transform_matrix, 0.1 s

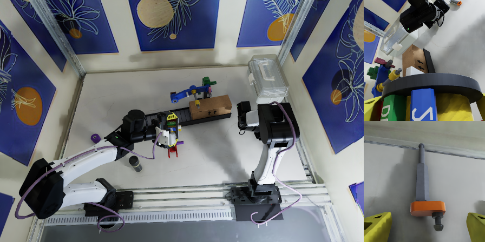R 314 -435 26, 17 -81 -56, -98 -21 0, 70. L 233 15 201, 34 -86 -37, -71 2 -70, 83. Camera -196 -23 941, 53 1 -85, -3 -100 -3
right matrix: 0.117 -0.978 0.172 0.314 -0.547 -0.208 -0.811 -0.435 0.829 0.000 -0.560 0.026; gripper: 0.070
left matrix: -0.612 -0.712 0.344 0.233 -0.504 0.016 -0.863 0.015 0.609 -0.702 -0.369 0.201; gripper: 0.083

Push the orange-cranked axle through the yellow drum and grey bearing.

right matrix: 0.123 -0.975 0.186 0.314 -0.544 -0.223 -0.809 -0.441 0.830 -0.002 -0.558 0.017; gripper: 0.069
left matrix: -0.611 -0.713 0.343 0.233 -0.505 0.017 -0.863 0.015 0.610 -0.701 -0.371 0.201; gripper: 0.072
